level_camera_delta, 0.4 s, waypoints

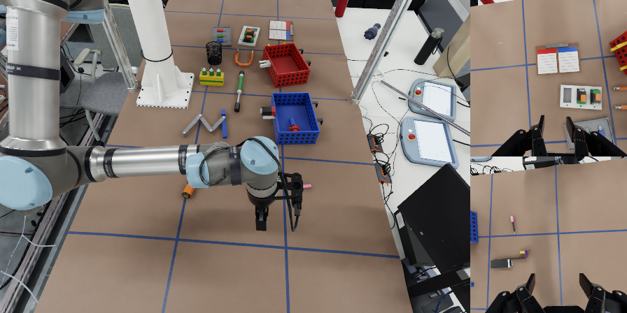R 89 758 340, 11 99 4, -9 5 -99, 87. L 111 774 1785, 9 100 1, -17 3 -98, 47. Camera 1014, 1 82 58, 100 -1 0

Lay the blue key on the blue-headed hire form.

R500500500500500500501 L402579403499485505499
